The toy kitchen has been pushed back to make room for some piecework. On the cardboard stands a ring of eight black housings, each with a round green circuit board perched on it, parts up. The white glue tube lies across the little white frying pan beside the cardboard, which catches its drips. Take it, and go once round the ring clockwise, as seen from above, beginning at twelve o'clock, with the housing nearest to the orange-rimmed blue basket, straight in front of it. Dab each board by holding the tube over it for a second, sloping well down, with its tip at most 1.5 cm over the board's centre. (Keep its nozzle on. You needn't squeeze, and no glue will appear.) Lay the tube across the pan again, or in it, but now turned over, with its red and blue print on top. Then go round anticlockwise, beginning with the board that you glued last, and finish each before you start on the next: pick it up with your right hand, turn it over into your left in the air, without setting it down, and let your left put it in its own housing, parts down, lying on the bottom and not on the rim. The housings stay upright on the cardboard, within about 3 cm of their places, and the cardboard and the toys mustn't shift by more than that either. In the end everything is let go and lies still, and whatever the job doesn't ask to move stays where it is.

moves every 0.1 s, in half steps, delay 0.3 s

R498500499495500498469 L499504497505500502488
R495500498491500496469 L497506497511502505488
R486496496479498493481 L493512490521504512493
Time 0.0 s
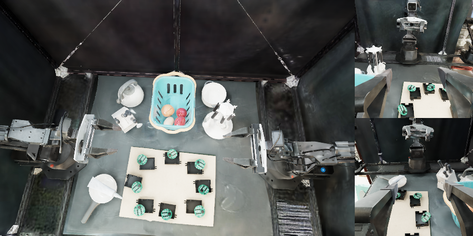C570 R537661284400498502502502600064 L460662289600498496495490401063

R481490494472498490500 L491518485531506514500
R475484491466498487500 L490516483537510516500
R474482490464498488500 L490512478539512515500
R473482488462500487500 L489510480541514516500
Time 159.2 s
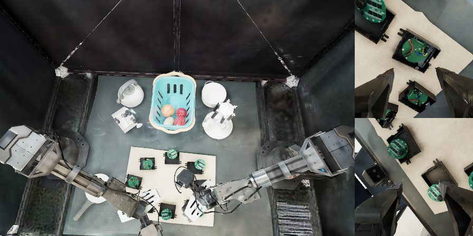C570 R513714241461591484560538570050 L470726244503600499413502451057

L515448570494506469500
R495502498502500496500 L514448572497506468500
R487506494502500495500 L513448574499506467500
R487512494504500491500 L514450567500504470500
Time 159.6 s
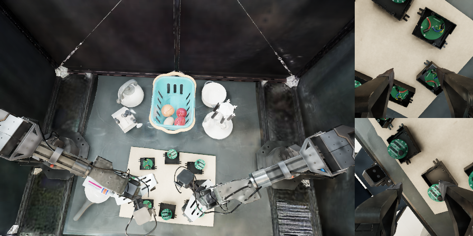C570 R513714241461591484560538570050 L472718256519598494412514455057

R477522488505500485500 L513452569503504469500
R466528483508500477500 L512452571506506468500
R467528481507500479500 L511458564504504471500
R463528479506500476500 L509460563506502472500
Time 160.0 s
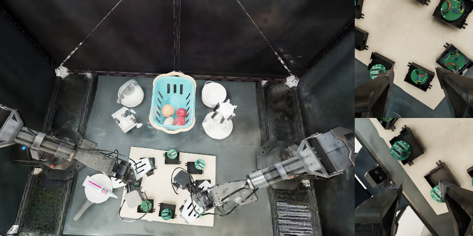C570 R510714240463592485561536570050 L474710268536593493414530460057

R460528478507500475500 L511462560508502473500
R461526478507498475500 L510462555508502473500
R478520486506498483500 L507476538506502483500
R483518490504500486500 L506480531505500485500
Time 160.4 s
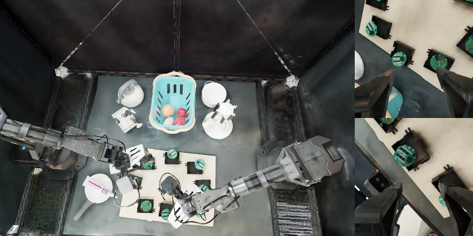C570 R503718237475596489565525571050 L475703279551586495419546465057

R483516490504500486500 L507482529507500485500
R483516490504500486500 L507482529507500485500
R486514492503498488500 L506484527506500487500
R490510493502498490500 L506486525505500489500
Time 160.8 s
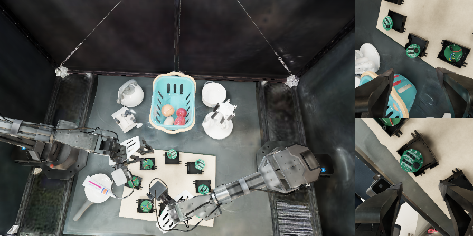C570 R498720234485599492567516572050 L476698285560580497424557469057

R492510494501500492500 L505490522504500491500
R491510496501500492500 L505488522504500491500
R491510496501500492500 L504490520504500491500
R494510495501500492500 L504490520502500490500
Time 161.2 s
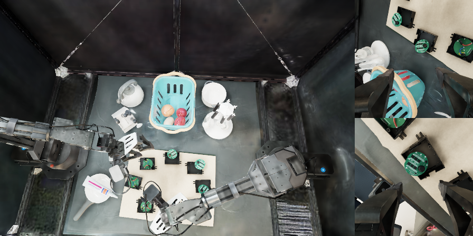C570 R495722232491599493568511573050 L476696288566576499427563473057

R496506498 L504494515501498494500
L504494511
L502498505
L502498505
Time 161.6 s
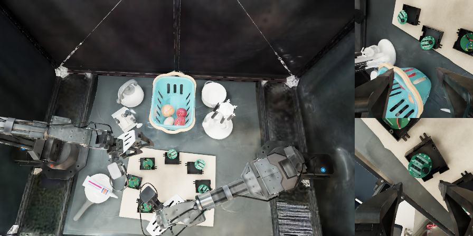C570 R493724231494600494568508573050 L477694291569572500430567476057

L502500505
L502500505
L504500506
L503498503
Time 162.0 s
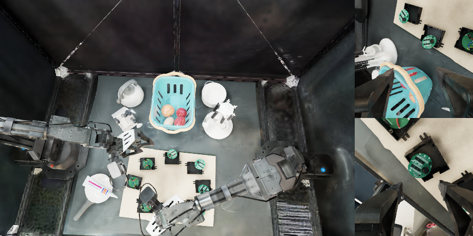C570 R494724231495600494568507573050 L477694291570572501430568476057

hold
hold
hold
hold
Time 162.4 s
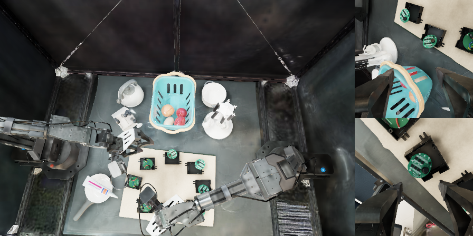C570 R494724231496600494568507573050 L477694292570572501431568475057

R497510501
R497520501
R496534500
R496542500
R501544503
R503540503
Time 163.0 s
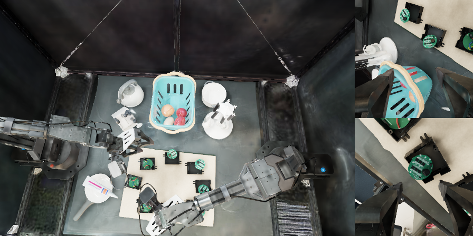C570 R493726231495600494568508573050 L477694292570572501431568475057

R505536504
R505528504
R506526505503502497500
R505524504
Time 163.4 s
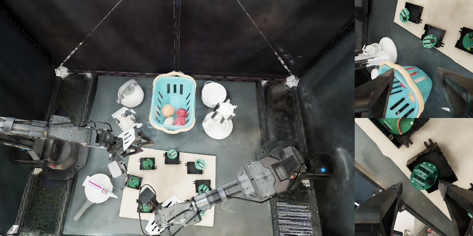C570 R492732230495600494568508573050 L477694292570572501431568475057

R505520502
R506518501
R505518502
R506516501
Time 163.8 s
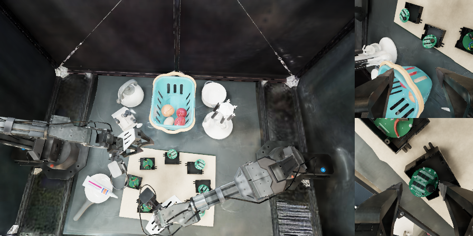C570 R492735231495600495568507573050 L477694292570572501431568475057

R507512503
R508510501
R507510503
R508510501
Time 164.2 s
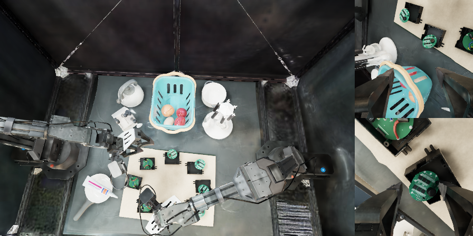C570 R491737231495600494568507573050 L477694292570572501431568475057

R508510501
R507508503
R504504502
hold
hold
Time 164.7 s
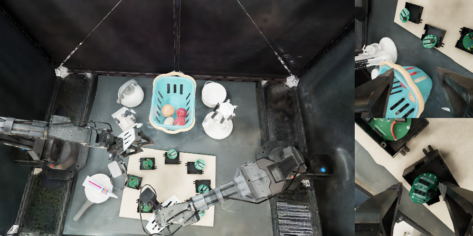C570 R492738231495600495568507573050 L477694292570572501431568475057

hold
hold
R501500498500500500482
R501500498500500500482
R501500498498500499490
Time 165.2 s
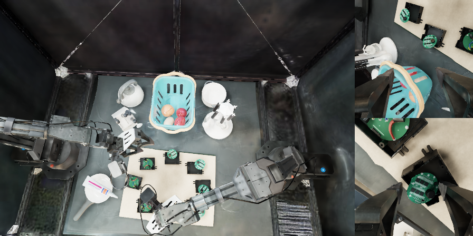C570 R492738231496600495569507572050 L477694292570572501431568475057

R501500498498500499493
R501500498500498500493
R500500500500500500492
R501490498
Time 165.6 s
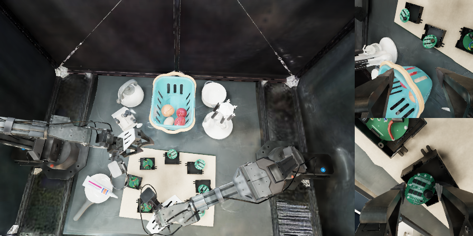C570 R492738231496600495569506572040 L477694292570572501431568475057

R501480498
R502456505499500502490
R499430506496498505490
R496410524489498515490
R494406543485500524490
R490428542487502520490
R491432551486504527490
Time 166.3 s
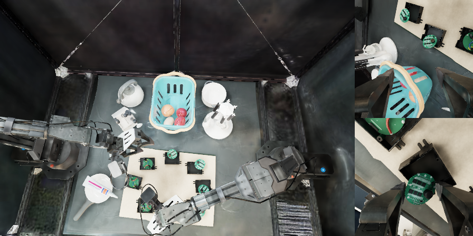C570 R494734231497600494568507573040 L477694292570572501431568475057

R494434557483502532490
R493438545485502528490
R493438556486504531490
R495436559485504537490
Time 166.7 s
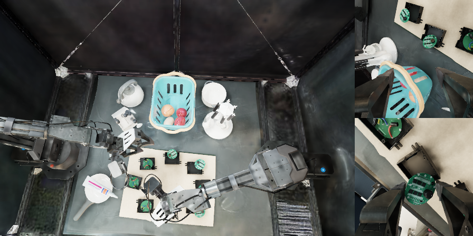C570 R494724238485598486567521572040 L477694292570572501431568475057

R494446543491504531490
R494448548492506532490
R497446547494504539490
R494438557495506546490
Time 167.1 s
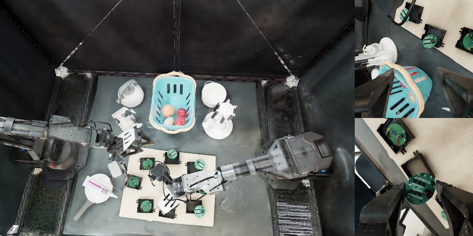C570 R494715246468592478562538568040 L477694292570572501431568475057

R494438563498510548490
R495442559503510547490
R495446555506510546490
R495450550510510546490
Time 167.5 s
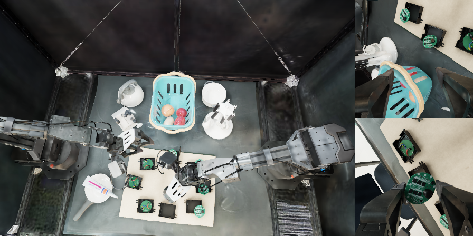C570 R494707254448582476554554565040 L477694292570572501431568475057

R495454550513512545490
R497456547515512544490 L503500497500502496500
R496458542517510545490 L504498495498502490500
R498464539518510543490 L508500488494502480500
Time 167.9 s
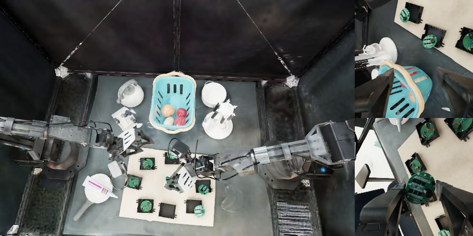C570 R494699262427566482542564564040 L477694292570572501431568475057

R497466536521510542490 L509502484491502472500
R497470527521510540490 L511498481489500466500
R497472521524510539490 L511498481486500463500
R499476517526512536490 L511498476487500461500
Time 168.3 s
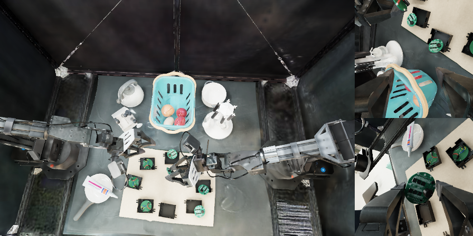C570 R494694269412546493529567569040 L479692290576565499437573473057

R500486515527514532490 L512500473488502459500
R499492513530514531490 L510502472491500461500
R500494511532516527490 L510502472495498463500
R499498506521510516490 L505506480497498477500
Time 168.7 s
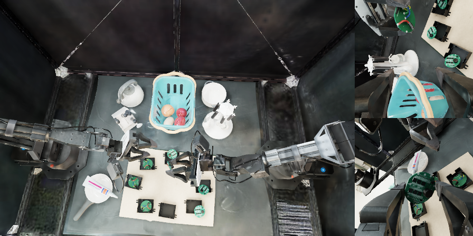C570 R494688273403524504519562576040 L483690287590544495457584467057

R499500502520510513490 L502508486500496480500
R498502504522512514490 L502510490505492480500
R499502502522512514490 L502508486507492479500
R500504500525512513490 L502510486510490483500
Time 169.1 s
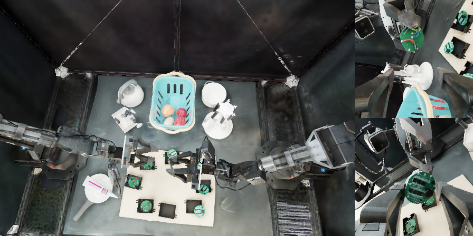C570 R494686275401508515517553583040 L487688283597523495477591465057

R499504502527514514490 L502508490513488482500
R500502500523514512490 L500510491511488485500
R498498499525514513490 L497510492509490489500
R495494498528516515490 L496508494508492493500
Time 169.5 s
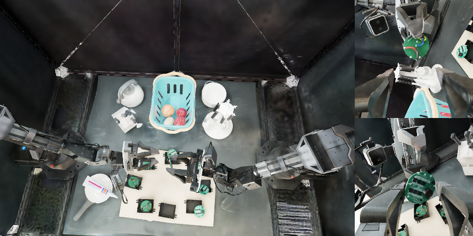C570 R495686276403497523520543588040 L489687281600509501491594468057

R495494498523514512490 L497506497506496496500
R495494496517512510490 L497506497
R495494496510506507490 L497506497
R494496495505502504490 L495504496
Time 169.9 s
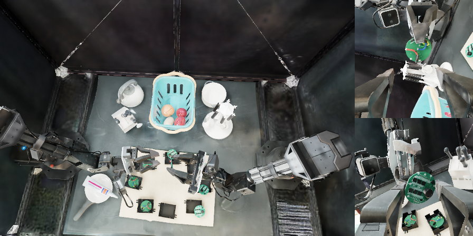C570 R495686277406486531526530592040 L489687280600502507500596473057

R494496495 L497502497
R494498495 L497502497
R494498495 L496504498
R494498495 L498504499
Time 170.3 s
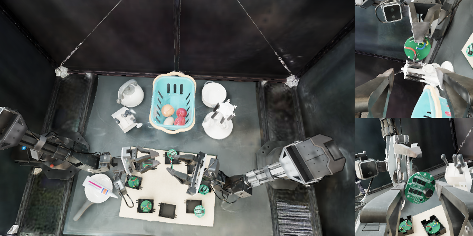C570 R495686277408482534529526592040 L489687280600501508501596473057

R495498496 L498504499
R497500497 L498504499
hold
L498504499
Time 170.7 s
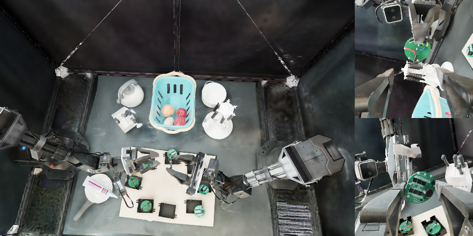C570 R495686277408481534529526592040 L489687280600501508501596474057

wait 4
L512500497
L523502493
L535498490499500497500
L538492489
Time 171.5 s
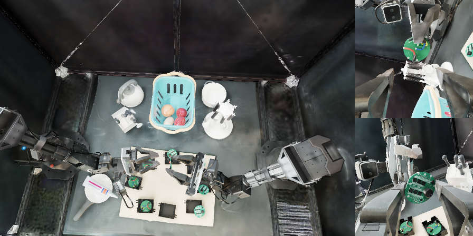C570 R495686276408481534528526592040 L489688280600502508500597474057

L535490490
L531490494498498495500
L527490494
L521488496
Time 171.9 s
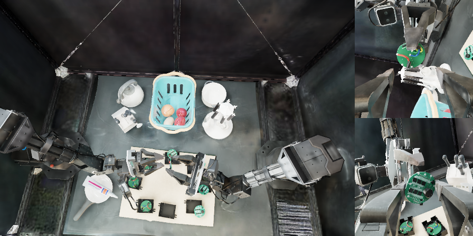C570 R495686276408481534528526592040 L493689278600503507499597474057

L520486496
L522486495
L522488495
L518488495
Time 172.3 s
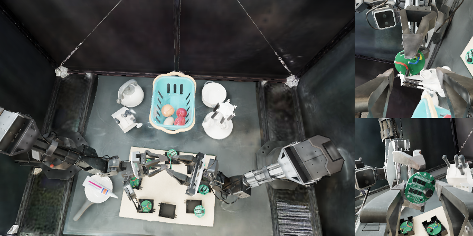C570 R495686276408481534528526592040 L497690277600502508500597474057

L512488499
L509488500
L509488500
L509488500
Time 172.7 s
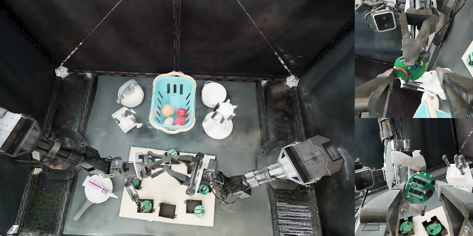C570 R495686276408481534528526592040 L499689277600502508500597474057

L507488499
L506492501
L503494499
hold
hold
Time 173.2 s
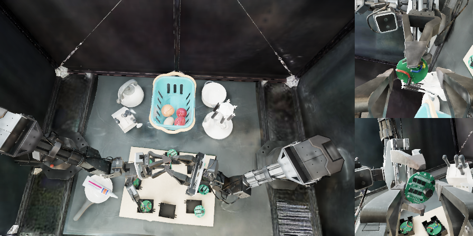C570 R495686276408481534528526592040 L500688276600501508501597474057

hold
L501498503498500499475
L499500502498500499475
L500498500498500499486
L500502500497500501491
